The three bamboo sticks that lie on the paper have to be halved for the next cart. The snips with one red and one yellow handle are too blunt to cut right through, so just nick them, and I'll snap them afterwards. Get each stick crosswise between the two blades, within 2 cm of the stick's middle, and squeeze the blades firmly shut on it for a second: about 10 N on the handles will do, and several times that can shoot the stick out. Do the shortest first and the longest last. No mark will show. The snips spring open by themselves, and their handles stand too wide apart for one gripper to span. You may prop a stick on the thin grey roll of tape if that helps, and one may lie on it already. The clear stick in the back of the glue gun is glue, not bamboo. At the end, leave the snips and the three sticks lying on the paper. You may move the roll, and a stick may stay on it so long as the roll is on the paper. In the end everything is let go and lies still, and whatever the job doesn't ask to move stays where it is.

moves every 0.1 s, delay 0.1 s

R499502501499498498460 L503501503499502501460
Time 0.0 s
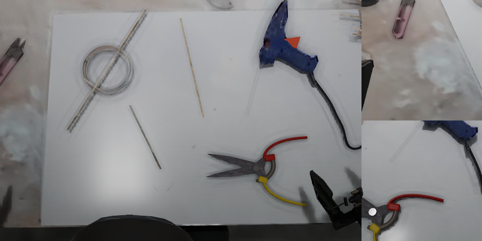C582 R572669259471559575594504534082e570664195 L433671260530558576593499464082e434670198

R498504503497496496460 L506502505498505501460
R497508506494491492466 L514505510497512503460
R497512508492487488485 L521507514496518505478
R498518510490482484494e517473503 L529510518496526506490e484485510
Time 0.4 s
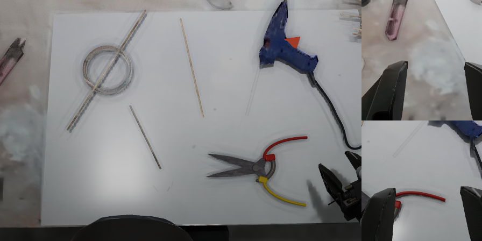C582 R571671261468566568590500543035e573661197 L436672262536562570589501454028e431667201

R498523511489478481500e519469506 L534511519496532506500e482480513
R496525511488474482500 L538513518496536505500
R497525512490474483500 L538512517496536504500
R500525511489474482500 L537512516496535505500
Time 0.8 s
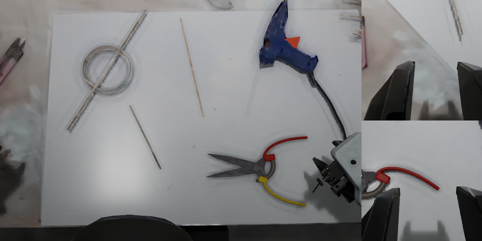C582 R570679264468582548573490567034e579651201 L448676269553569549564505423027e426662208

R502525511490474481500 L536513514496535505500
R503526510490474481500 L535514512496535504500
R503526508490474482500e506475530 L534515510496535504500e494477539
R503526507490474482500e503477532 L533515509496534504500e498479542
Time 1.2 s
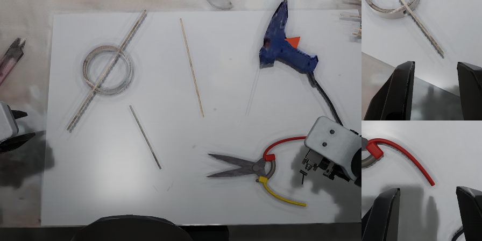C582 R570687268475593527545486588034e583644210 L460680274563575521526506404027e423657221

R504527506489475483500 L532516507496533505500
R504529505489475485500 L532518506495532504500
R508530502488475483500 L529520506495533507500
R509529498489477484500 L526520507496533508500
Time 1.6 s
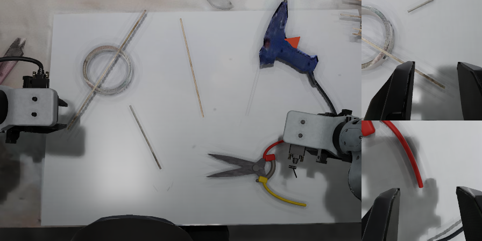C582 R570696272487598511513491599034e583642221 L473684278564577493486503401027e427654237

R510525498491479486500 L524519507498532509500e527499543
R509517498494484490500 L523518507500532509500e527489540
R508510501497488493500 L523517508500532509500
R505503501499494496500e499494506 L526518506500533507500
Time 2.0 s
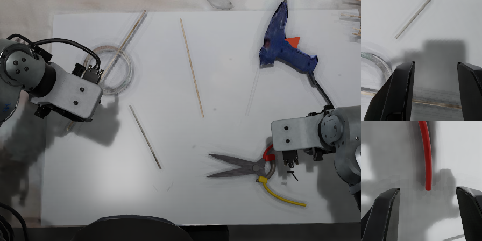C582 R572703271497600500493500600034e582645226 L481689280550582473453500412027e436654250

R502499504501497498500e500491505 L526517505500532506500
R501497503 L524518503503531506500
R499498503 L523518502505529505500
R500496504 L518517500507524503500
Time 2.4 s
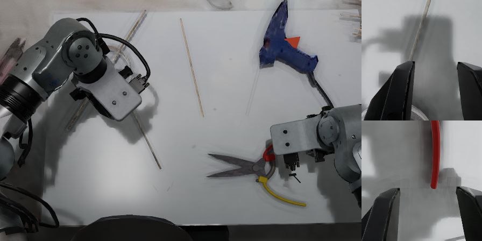C582 R573704270500600498489502599034e582644227 L492698280527586456420495440027e451651262

R500496505 L515514500509519502500
R500496504 L509509502510512501500
R500497504 L507505501508508500500e502490503
R500498502 L505499502506504499500e499489503
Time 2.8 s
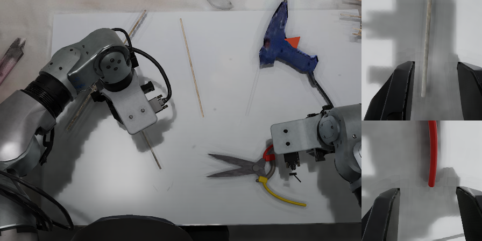C582 R573704271500600499489501599034e582643227 L495704279517590459411497455027e458652263

Re500495502 L504496502503502499500
L506493502
L505492504
R499502498 L506492505
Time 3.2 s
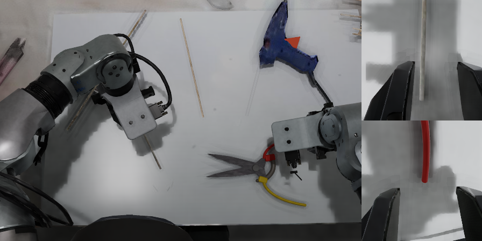C582 R573703272500600501489499599034e582642227 L495705278516590460410496456027e457651264

L505492506502500498500
L505494504
L503496502
L502497501
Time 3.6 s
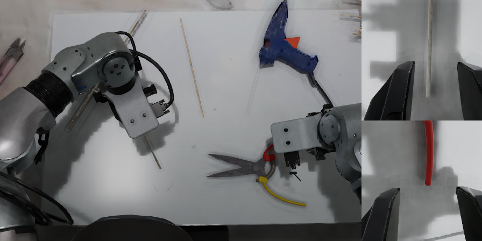C582 R573703271500600500489500599034e582642227 L496703279517591461410498457027e458650264

L501498501
hold
hold
hold
R499505500500500500488 L500505499500499500491
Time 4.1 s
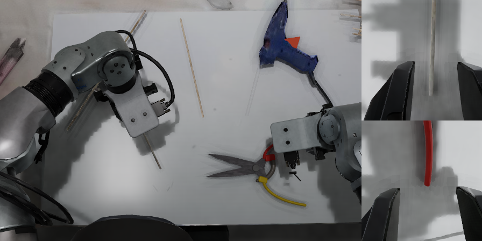C582 R573703271500600500489500599034e581642228 L496703279518591462410499456027e458650264

R498510500500500500488 L501509498500499500491
R497515500500499500493 L501516496500499500495
R498518500 L500522495
R499517500 L498521497
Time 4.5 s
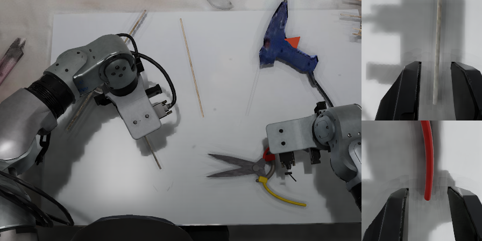C582 R571707271499600500488500599023e581644228 L498706278520590461411500455018e458651264

R500515500 L498518499
R502511500 L497513500
R502509500 L496511500e505500501
R501505500 L496508500e502498501
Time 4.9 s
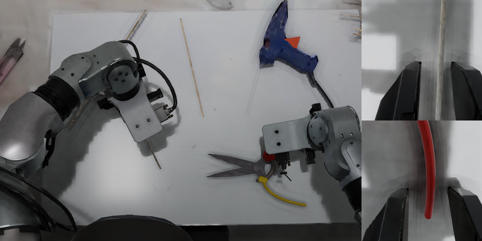C582 R571711271499600500489500599023e580647229 L497711278519591462411500455018e460653263

R500504499 L497505498
R499503499 L499503498
R499503499 L498502499
R500503499 L498502499
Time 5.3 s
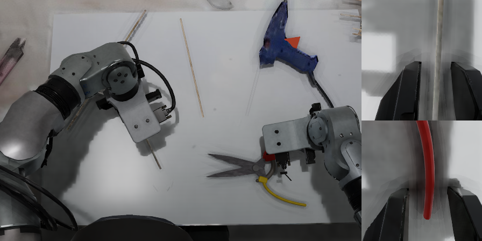C582 R571711272499600500488500599023e580647229 L497712278519591462411500455018e460653264

R500503499 L498502499
R500503499 L498502499
R499503499 L498502500
R499503499 L498501499
R499503499 L499501499
R499503498
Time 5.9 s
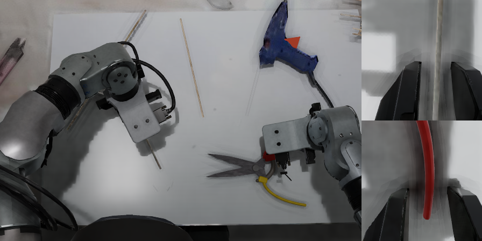C582 R571711272499600500488500599023e580647229 L497712278519591462410500455018e460653264

R499503499
R499503499
R500503498
R499503498
R499502499500499500477 L500501499500500500481
R500502498499500500477 L500501499500500500481
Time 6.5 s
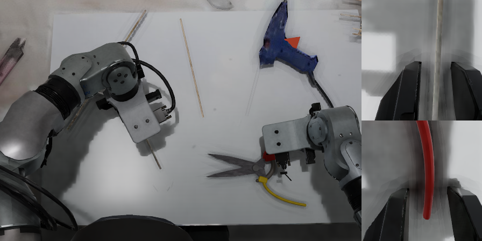C582 R571711272499600502488498599011e580647229 L497712278519591462411500455007e460653264

R500503496498500500490 L499501500500500500493
R500503496498500500494
R500502496498500500494
R500502496498500500494
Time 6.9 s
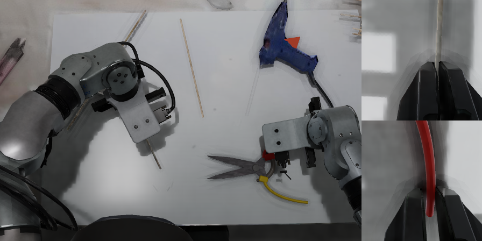C582 R571711272499600502488498599006e580647229 L497712278519591462411500455002e460653264

R500502496
R500502496
R499499497 L501497499
R499497498499499501494 L502494498
R498489504502498504494 L506487493499498502499
R496482510505496506494 L511481490500497502499
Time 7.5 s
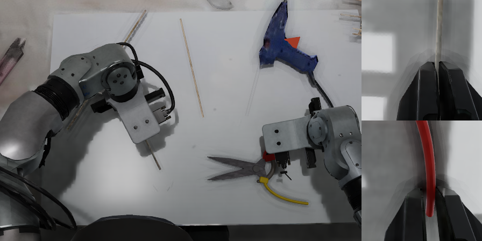C582 R572711271499600500487500599006e581646228 L497711277517591462411498454002e459652264

R493473520512494511494 L522477481500495501499
R490469527517492514494 L529478472499493499499
R488466529521489515494 L537482465499490498499
R486465530524488516494 L540485464499487498499
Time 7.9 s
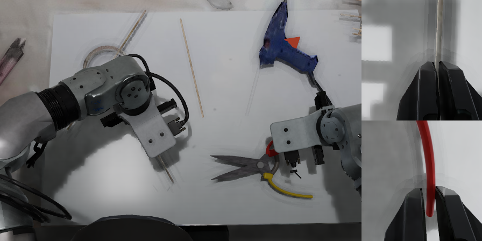C582 R570703277486598513479484597006e582643226 L504705268519591462415496448002e457648264

R487466527527487514494 L539487471501488497499
R487466526529488514494 L537488477502489497499
R487466523530488513494 L528489489502492497499
R487465523530488512494 L521491495502494498499
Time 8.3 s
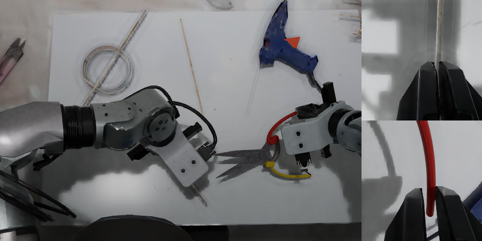C582 R566695284468587537472454584006e583640223 L515703259524591466422497437002e460646265

R488466520530488510494 L512492501502497498499
R488467518531488510494 L508493501
R490470515530489509494 L505493502
R490470514530490509494 L505494502
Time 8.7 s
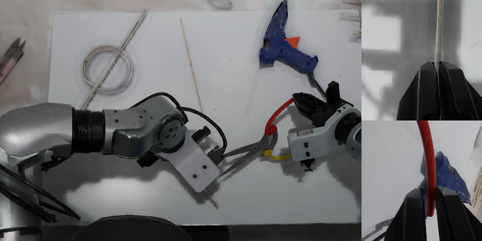C582 R563688288454568557468427560006e583640220 L517703259525591467424497435002e462646265

R490472511530490508494e500515492 L505494501
R491474509530491508494e499518492 L504495501
R492475506531492507494 L503497500
R493476504531492506494 L501498500
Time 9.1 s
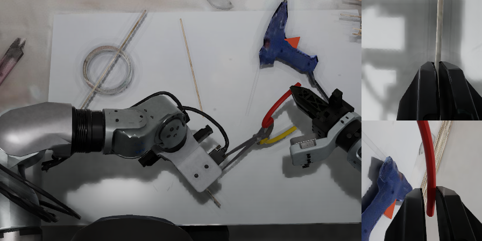C582 R560682290443542570471409531006e583646217 L518701259527591468424499435002e462646265

R493482498531493505494
R494485495531494505494
R496491491528497503494
R495492489526498502494
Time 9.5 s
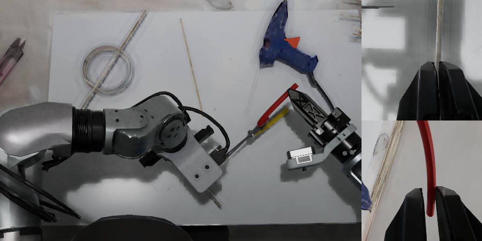C582 R558681288437519575474403503006e581652214 L518701259527591468424500435002e463646266

R497494490520499501494
R498495493514499501494
R499494497508499500494
R499494499505500501494
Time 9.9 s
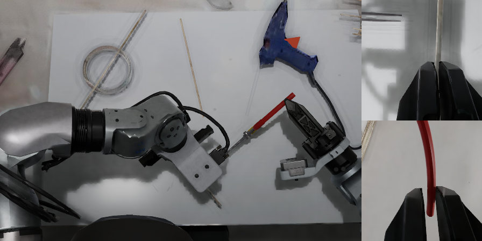C582 R557681285436503577475405483006e579656210 L518701259527591468424500435002e462646266

R499494500503500501494
R499494500
R499494500
R499494500
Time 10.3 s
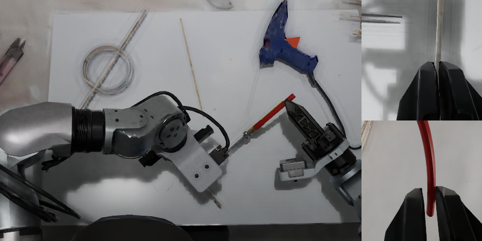C582 R557681284436503577475405482006e579657210 L518701259527591468424500435002e462646266

R499494500
R500495501
R500496501
R501498501
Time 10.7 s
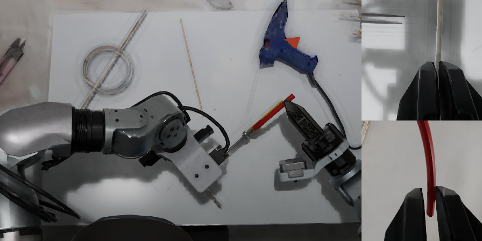C582 R557680284436501577475405481006e579657210 L518701259527591468424500435002e462646266

R501498501
hold
hold
hold
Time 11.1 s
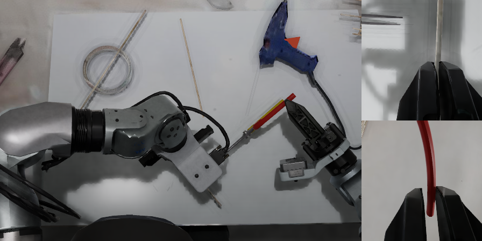C582 R557680284436501577476405481006e579656210 L518701259527591468424500435002e463646266

hold
L503500503
L507500505
L514501512
L518501517
L520501521
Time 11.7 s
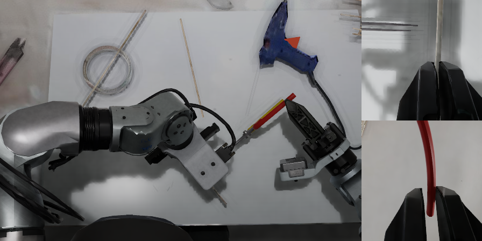C582 R557680284436501577476405481006e579656210 L523701261527590466423499436002e467646265

L520500524
L515500520
L510501516
R501503501498500502494 L504501510
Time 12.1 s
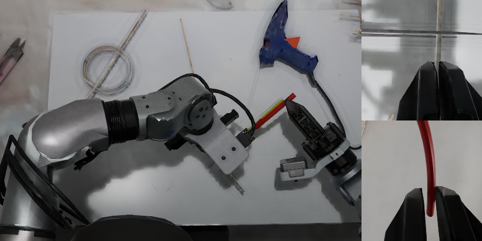C582 R557680284436501577476405481006e579657210 L529701266527590466424499436002e474647265

R503506503496500504494 L501501506
R504512504492499509494 L499501504
R505517503489499512494 L499501503
R506521501487500513494 L499501502
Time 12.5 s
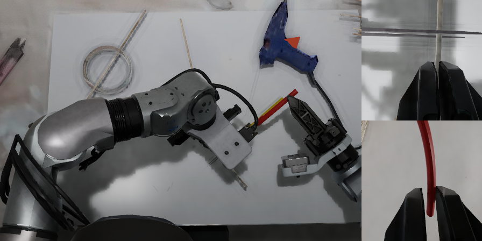C582 R559681287436499577483403485006e579657214 L530701267528590467424499435002e475647265

R505524499485500512494
R503529494485500506494
R501531490486499501494
R499533486487499497494
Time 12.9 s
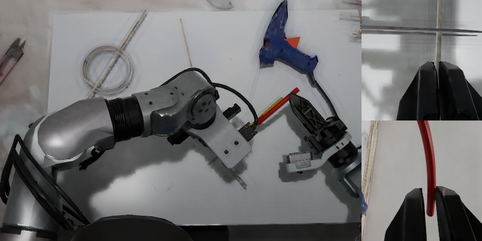C582 R561686287437500578494400495006e578659218 L529701268527591467424500435002e475647265

R498536485486498495494
R497535484486498495494
R496537483485498494494
R496535484486498494494
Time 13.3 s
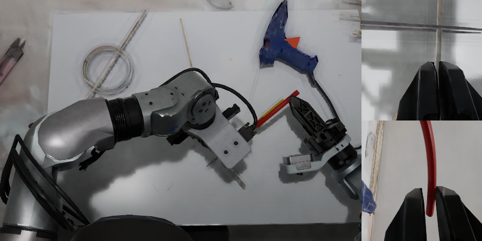C582 R561687287437501578494400496006e578659218 L529701267526591467424499435002e475647265

R496533485486498495494
R496533484486497495494
R496533484486497495494
R496533484487497495494
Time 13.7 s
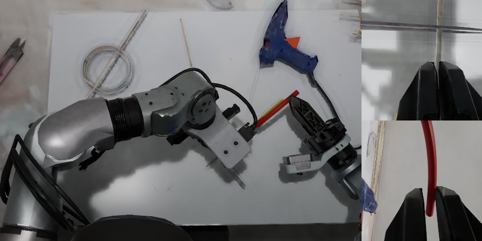C582 R561687287437501578494400497006e578659218 L529701267526591467424499435002e475647265

R496532484487498495494
R496532484487498495494
R495532484487498495494
R496532484486498495494
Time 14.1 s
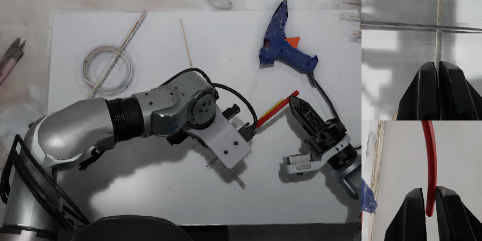C582 R561687287437501578494400496006e578659219 L529701267526591467424499435002e475647265

R496532484486498495494
R496533484486498495495
R496532484486498495495
R496532484487498495495
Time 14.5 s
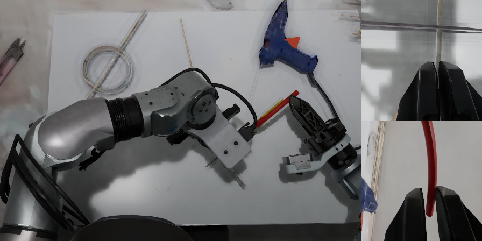C582 R561687287437501578493400496006e578659218 L529701267526591467424499435002e475647265

R496532484487498495495
R496533484487498495494
R496533484487497495495
R496532484487497495495
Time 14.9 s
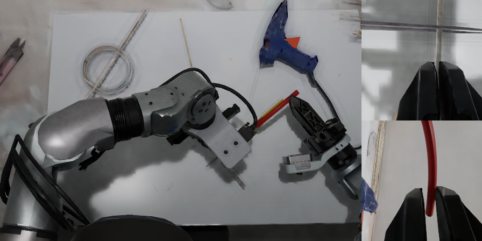C582 R561687287437501578493400496006e578659218 L529701267526591467424499435002e475647265

R496532484486497495495
R496532484486498495494
R496532484486498495494
R496536482485498495495
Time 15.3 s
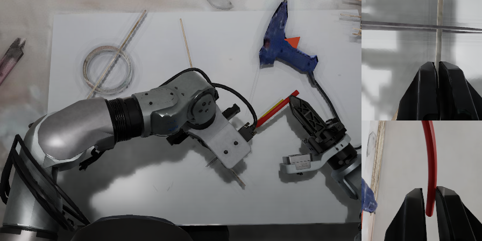C582 R561687287437501578493400496006e578659219 L529701267526591467424499435002e475647265

R496540481483497494495
R496540481484497494495
R496540481484497494495
R495539481484497494494
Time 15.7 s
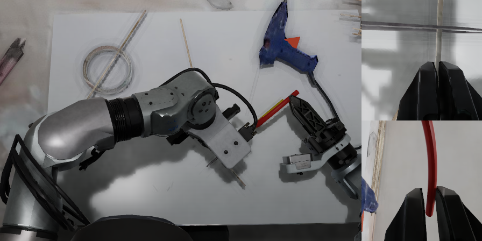C582 R561687287437501578494400496006e578659219 L529701267526591467424499435002e475647265

R495539481484498494495
R495539481484498494495
R495539481484497494495
R495539481484497494495
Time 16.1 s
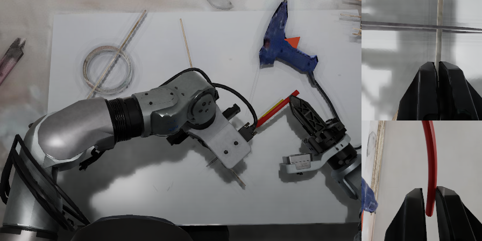C582 R561687287437501578494400496006e578659219 L529701267526591467424499435002e475647265

R495539480484497494495
R495539480484497493495
R495539481484497493495
R495539481484497494495
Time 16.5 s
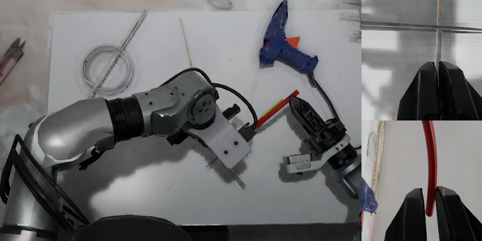C582 R561687287437501578494400496006e578659219 L529701267527591467424499435002e475647265

R495539480484497494495
R495539480484497494495
R495539481484497494495
R495539481484497494495
R495539480484497494494
R495533483486498494495
R495528485488498495495
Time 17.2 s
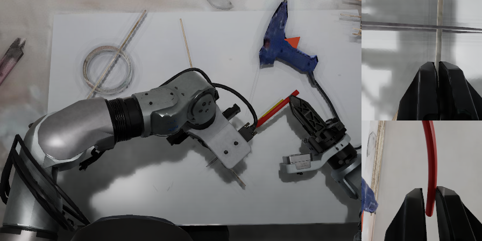C582 R561687287437501578494400496006e578659219 L529701267527591467424499435002e475647265

R495518489491498497495
R496508493495498500495
R497500496499498500495
R496492499502498501495
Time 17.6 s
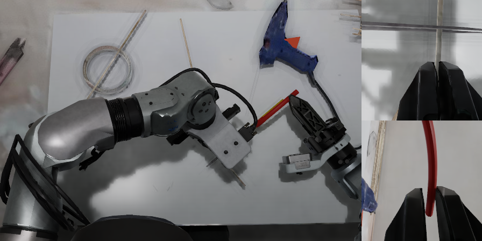C582 R561687287437502578493400496006e578659218 L529701268527591467424499435002e475647265

R494490496505498497495
R492487494508499493494
R491485494510499490494 L497501498
R491483496511499489494 L497501498
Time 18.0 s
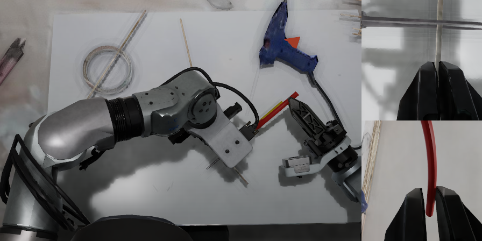C582 R559684286437501577485402490006e579658214 L530701268528591469424501435002e475647265

R491486496509499491494 L495501495
R492490496507499492494 L492501493
R495495497504499495494 L484502487
R498498499502499497494 L479503481
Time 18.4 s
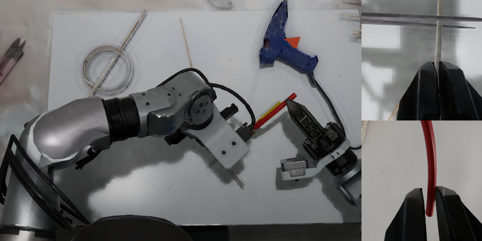C582 R557680285436500577477405481006e579656211 L527701267527591469424500435002e471647265

L470507479498496500499
R499501499 L465511480498494500499
R498501499 L460518486498491500499
R499501499 L460521490499489500499
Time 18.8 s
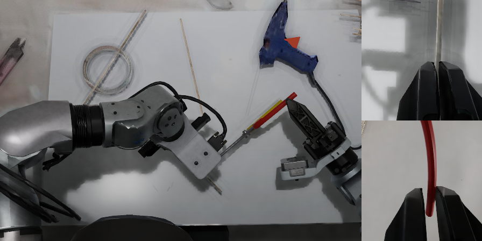C582 R557679285436501577476405481006e579656210 L514704263529591471430500429002e460647265

R499501499 L470521493499491500499
L480518495500495500499e480514490
L492512497e491512493
L497507500
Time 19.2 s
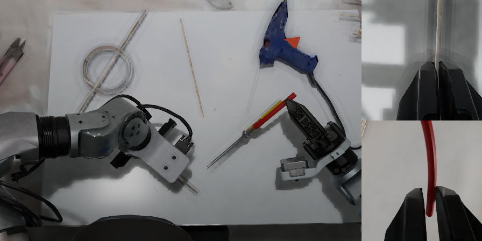C582 R557680285436501577475405481006e579656210 L506710261531591472437498423002e451650262

L501502500
L500502499
L500501499500500499514
L500501499500500499514
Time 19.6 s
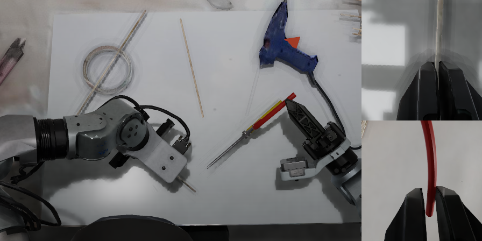C582 R557680285436501577475405481006e579656210 L505711262532591473436499423004e450652261

L500501499500500500510
L500501498
hold
hold
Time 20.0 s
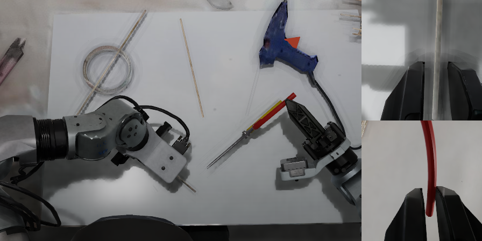C582 R557680285436501577475405481006e579656210 L505711261532591473436499423014e450652261

hold
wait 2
L500497500499500499500
L499494500
L496487499498497496500
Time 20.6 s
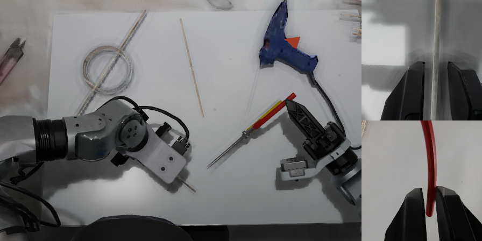C582 R557680285436501577475405481006e579656210 L505711262532591474437500423014e448651260

L494481498496494493500
L492475499494487488511
L494474498492482484511
L496476502492476484507
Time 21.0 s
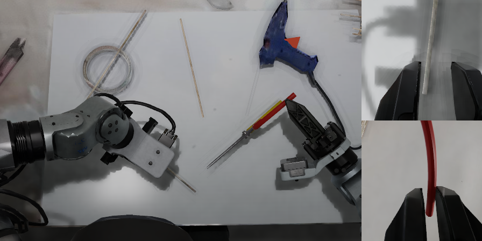C582 R557680285436501577475405481006e579656210 L501706263542587475446502416021e442650258

L501478506492472484500
L505482511492469487500
L507485514491466489500
L509489515491466491500e495512490
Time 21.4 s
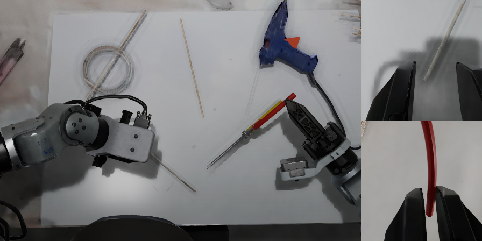C582 R557680285436501577475405481006e579656210 L501699267564576489483500401025e434650250

L508491516491465492500e497515491
L509492518493466494500
L509491520493466495500
L510495517492467495500
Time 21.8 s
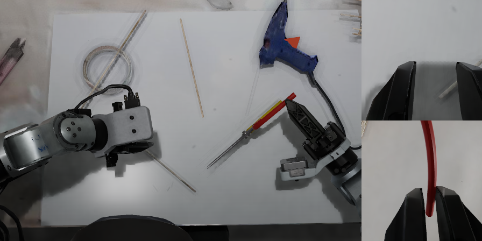C582 R557680285436501577475405481006e579656210 L504697273570571512524492403025e434654248

L510497516491467495500
L510499517491466496500
L510499518491466496500
L510500518491466496500e522528500
